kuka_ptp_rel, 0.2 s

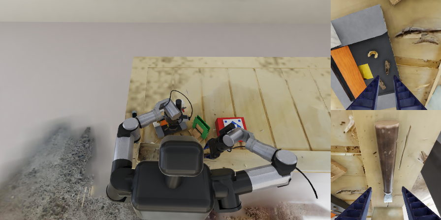R joints -41 -90 54 -122 -99 53 32, 258 -221 69, -2 34 -94, -100 -7 0, 54. L joints -86 24 -70 -62 79 80 114, 440 -3 64, 4 -9 -100, -99 -14 -3, 26. Camera -134 11 1269, 51 3 -86, 2 -100 -2

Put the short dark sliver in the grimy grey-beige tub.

R: GRIP(55.3)
L: PTP_REL {A1 1.40, A2 -1.69, A3 -0.94, A4 2.14, A5 -1.05, A6 -1.98, A7 0.66}
L: GRIP(25.4)
